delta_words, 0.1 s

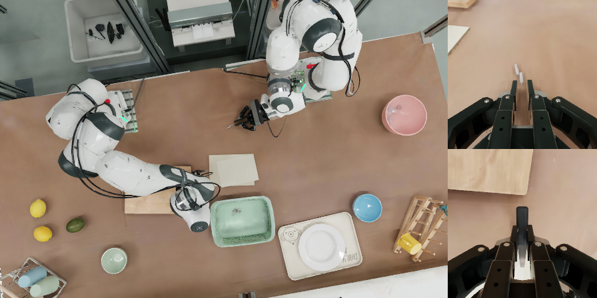R -132 1316 -19, -10 82 56, -13 -57 81, 12. L 65 1358 237, -83 52 -21, -23 3 97, 16. Camera 1380, 0 100 8, 100 0 0

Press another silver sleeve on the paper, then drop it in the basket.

R right 0 close 12 L left 3 up 10 near 2 tipaway 1 ccw 1 tipleft 2 close 1
